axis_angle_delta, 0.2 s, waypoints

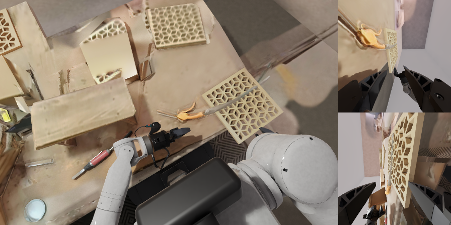R 20 -415 62, 96 9 -28, -27 -8 -96, 80. L 194 -131 101, -14 -96 -24, -5 -24 97, 53. Camera 114 -2 853, 24 -14 -96, -50 -87 0

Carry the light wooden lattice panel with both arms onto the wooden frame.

right position: -1.7 1.2 -3.7; rotation: 0.35 -0.75 -0.56 7.0
left position: -1.0 -2.9 -1.0; rotation: -0.19 0.98 -0.02 3.9; gripper: 5.2
